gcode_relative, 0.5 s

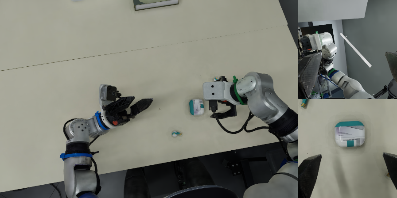R 271 -168 64, 7 40 -92, 98 -20 -2, 78. L 292 41 183, 14 -84 52, -9 51 86, 81. Camera 132 39 763, 26 -3 -96, -21 -98 -2

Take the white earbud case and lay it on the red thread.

T1 G91 G1 X-1.8 Y-7.9 Z10.9 A0.1 B-0.3 C0.1 S81.2
T2 G91 G1 X0.0 Y0.0 Z0.0 A0.0 B0.0 C0.0 S81.2
